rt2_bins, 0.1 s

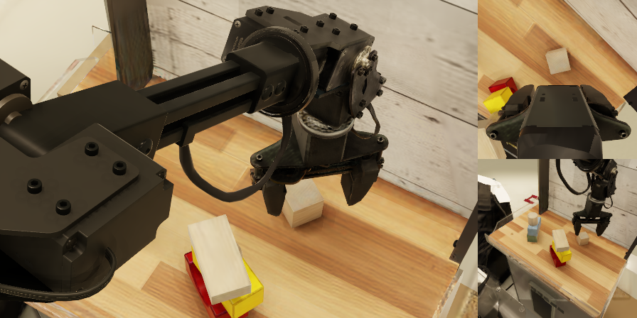R 324 -48 78, -4 -1 -100, 64 -77 -2, 52. Camera 17 -154 612, 48 27 -84, 49 -87 0

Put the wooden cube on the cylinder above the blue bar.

0 130 130 127 129 128 134 0
